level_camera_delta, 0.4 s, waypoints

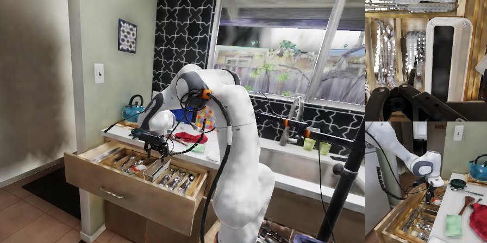R -101 534 954, 1 100 -1, -93 1 37, 87. Camera 490, 3 28 96, 99 -11 0

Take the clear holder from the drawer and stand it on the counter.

R495578503502502501501
